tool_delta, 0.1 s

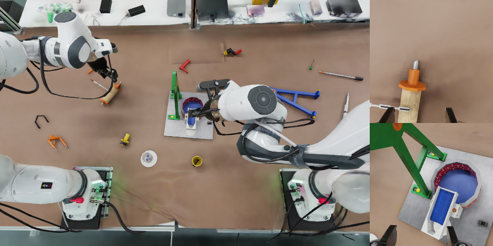R 38 690 281, -38 88 28, 91 30 29, 58. L -401 791 515, 1 100 -2, 91 -2 -41, 57. Camera 930, -3 94 33, 100 3 0

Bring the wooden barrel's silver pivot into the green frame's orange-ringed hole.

R500500500500500500501 L487483510503501514499
